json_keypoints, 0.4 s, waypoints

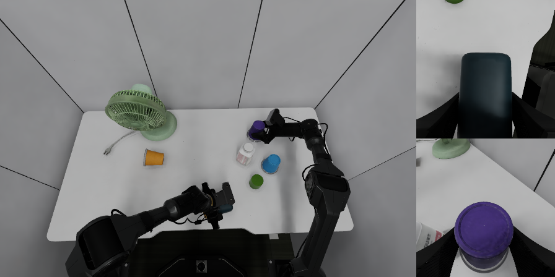R 548 -253 93, 36 70 -62, 85 -52 -10, 61. L 227 -63 58, 7 -32 -95, -97 -25 1, 61. Camera 79 -19 885, 47 -2 -88, -1 -100 2
{"right": {"points": [505.0, -336.7, 167.6, 513.5, -231.8, 97.3, 581.9, -273.9, 89.1]}, "left": {"points": [217.7, -25.2, 171.7, 187.5, -73.2, 58.5, 265.9, -53.2, 58.0]}}

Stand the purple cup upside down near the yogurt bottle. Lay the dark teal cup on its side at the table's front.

{"right": {"points": [511.3, -339.2, 139.3, 524.9, -236.0, 68.0, 592.1, -276.3, 65.4]}, "left": {"points": [217.7, -25.9, 152.3, 188.8, -73.6, 38.9, 265.2, -53.9, 38.6]}}
